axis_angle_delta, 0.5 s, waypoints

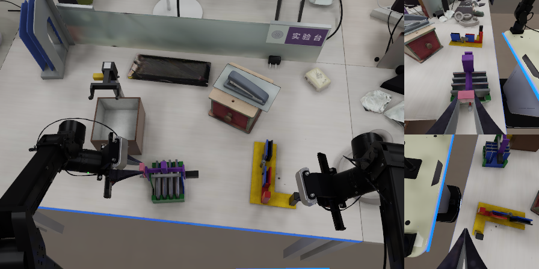R 215 -231 173, -4 63 -78, 100 6 0, 0. L 313 165 133, 4 -88 -47, -100 -3 -2, 22. Camera 1 0 953, 44 0 -90, -1 -100 -1

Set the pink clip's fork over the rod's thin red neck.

right position: 0.0 0.0 0.0; rotation: -0.53 -0.55 -0.65 0.6
left position: -0.2 0.4 -0.5; rotation: 0.86 0.48 0.14 2.1; gripper: 0.0
